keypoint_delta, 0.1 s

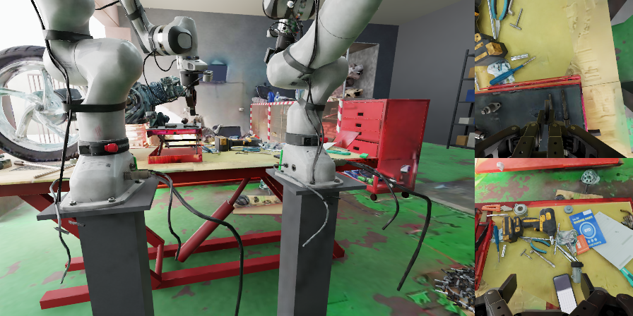R 190 -150 1108, -12 89 44, 98 2 22, 90. L -195 22 1009, 0 98 21, 1 21 -98, 10. Camera 233, 0 22 98, 100 0 0

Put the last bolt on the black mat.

L458498491495495526493497505
